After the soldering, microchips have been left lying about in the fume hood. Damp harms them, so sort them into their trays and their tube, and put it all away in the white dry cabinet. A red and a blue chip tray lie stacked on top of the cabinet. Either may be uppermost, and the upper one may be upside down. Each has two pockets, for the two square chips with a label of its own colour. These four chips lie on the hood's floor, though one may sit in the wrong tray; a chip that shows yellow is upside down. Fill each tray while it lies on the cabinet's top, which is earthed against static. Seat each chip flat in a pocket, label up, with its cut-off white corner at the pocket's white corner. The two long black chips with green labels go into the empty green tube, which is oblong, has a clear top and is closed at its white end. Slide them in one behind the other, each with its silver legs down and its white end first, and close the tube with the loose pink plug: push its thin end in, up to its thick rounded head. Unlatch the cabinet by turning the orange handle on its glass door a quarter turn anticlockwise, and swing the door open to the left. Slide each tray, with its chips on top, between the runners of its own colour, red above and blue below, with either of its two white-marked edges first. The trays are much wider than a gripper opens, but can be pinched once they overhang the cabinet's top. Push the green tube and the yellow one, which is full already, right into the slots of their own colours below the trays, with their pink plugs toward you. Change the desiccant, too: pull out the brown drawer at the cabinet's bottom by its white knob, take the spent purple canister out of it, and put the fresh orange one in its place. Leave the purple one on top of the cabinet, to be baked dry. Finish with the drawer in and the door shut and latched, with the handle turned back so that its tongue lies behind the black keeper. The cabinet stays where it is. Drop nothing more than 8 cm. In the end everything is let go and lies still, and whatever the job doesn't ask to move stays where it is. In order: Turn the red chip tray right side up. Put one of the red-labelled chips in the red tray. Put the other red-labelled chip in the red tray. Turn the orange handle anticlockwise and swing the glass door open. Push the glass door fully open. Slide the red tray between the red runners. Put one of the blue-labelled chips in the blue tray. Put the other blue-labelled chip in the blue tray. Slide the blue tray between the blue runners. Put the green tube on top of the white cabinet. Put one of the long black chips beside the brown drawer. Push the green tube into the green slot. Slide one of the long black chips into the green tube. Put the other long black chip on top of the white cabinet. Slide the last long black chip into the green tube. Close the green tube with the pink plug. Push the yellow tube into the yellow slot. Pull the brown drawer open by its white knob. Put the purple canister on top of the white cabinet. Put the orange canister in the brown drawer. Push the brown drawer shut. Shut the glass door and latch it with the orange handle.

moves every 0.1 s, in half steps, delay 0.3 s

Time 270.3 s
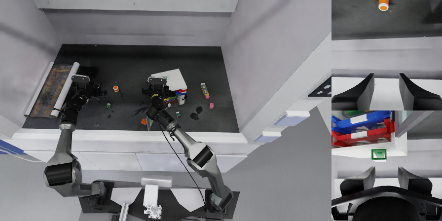C559 R496677396507541591400499508041 L416677397515541590401500516037

R508486497
R502496500
hold
hold
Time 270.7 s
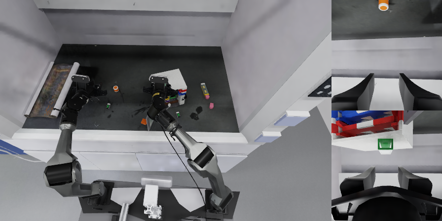C559 R498672396509537592401499510041 L416677397515541590401500516037

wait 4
R498508500
R498514502
R498530502
R498542502
R496534502
R496526500
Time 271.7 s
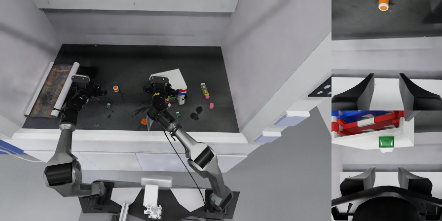C559 R499673396510537592401499511041 L416677397515541590401500516037

R496522500
R498522498
R498518498
R498516498
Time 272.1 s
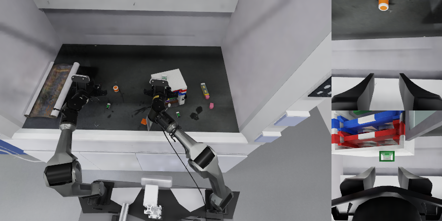C559 R499679396510537592401499511041 L416677397515541590401500516037

R500516498
R500518498
R500516498
R502514498
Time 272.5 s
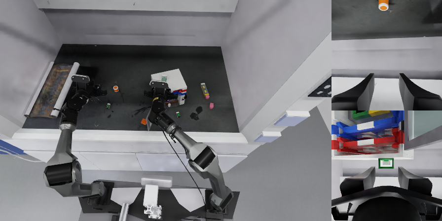C559 R498682396510537592401499511041 L416677397515541590401500516037

R502510498
R502508498
R504504498
R504504498
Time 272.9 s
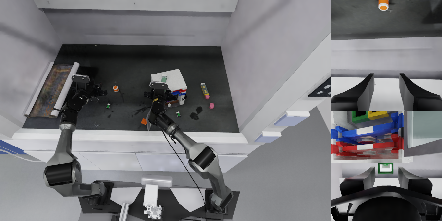C559 R498684396509537593401499510041 L416677397515541590401500516037

R504504498
R504504498
R504504498
hold
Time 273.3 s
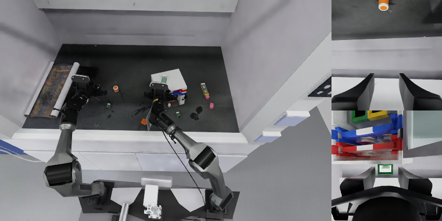C559 R498684396509537593401499510041 L416677397515541590401500516037

hold
hold
hold
R500500500498500500460
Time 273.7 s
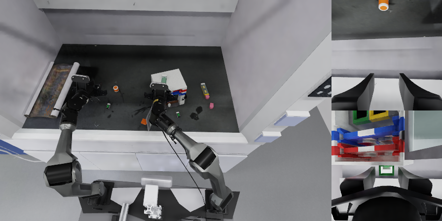C559 R498684395509537592401499510041 L416677397515541590401500516037

R500500500498500500460
R500500500498500500474
R500500500498500500476
R500500500498500500476
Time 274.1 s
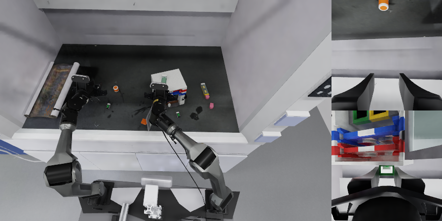C559 R498684395509537592401499510025 L416677397515541590401500516037

R500500500498500502476
hold
hold
hold
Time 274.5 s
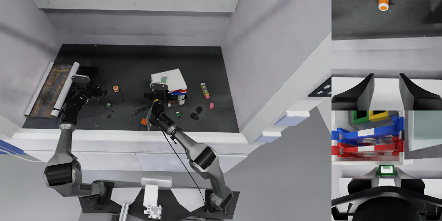C559 R498684395509537592400499510025 L416677397515541590401500516037

hold
R502492502
R502484502500502500490
R512466493500498498490
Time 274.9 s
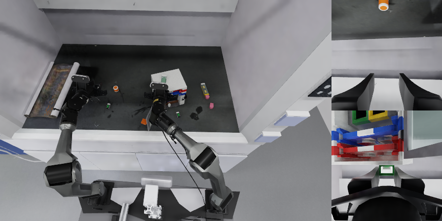C559 R498684395509538592401499510025 L416677397515541590401500516037

R521454485498494498490
R536452466496482496490
R549450451494474498490
R541462455496474498490
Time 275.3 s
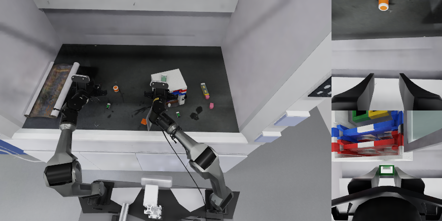C559 R499681395508539592400499509025 L416677397515541590401500516037

R535480452498468498490
R532498446498462498490
R523506454498464498490
R519514451502462502490
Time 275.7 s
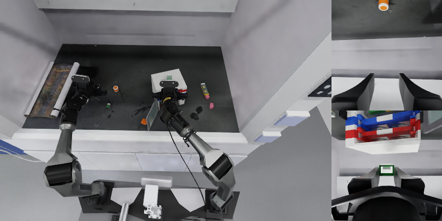C559 R509672386498542591400500498025 L416677397515541590401500516037

R516520445506460504490
R507524451506464506490
R501530452509466509490
R497540450513468513490
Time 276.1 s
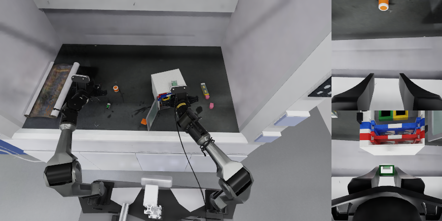C559 R517673376483544588402502480025 L416677397515541590401500516037

R491536460513472513490
R486546471513478517490
R484554477513482519490
R483546487511488521490
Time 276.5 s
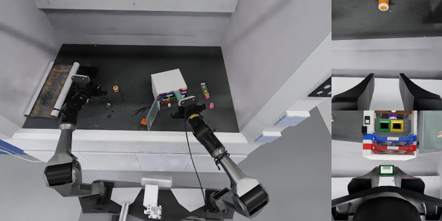C559 R522680366470541586406503466025 L416677397515541590401500516037

R484552503509496519490
R487560515507502520490
R489562521507506518490
R498574534505514514490
